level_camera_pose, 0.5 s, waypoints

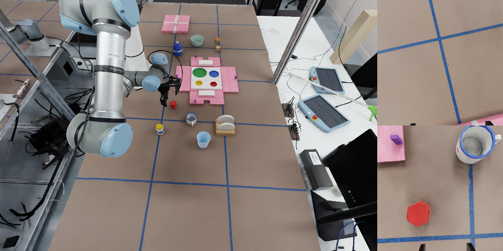R -140 899 792, 0 100 -1, -9 -1 -100, 58. L 123 779 1944, 5 100 -6, -26 -5 -97, 88. Camera 1004, 0 83 56, 100 0 0
R465725448500600499491499400058 L531695736505600494474495403088

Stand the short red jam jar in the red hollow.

R461726457500600500490500400058
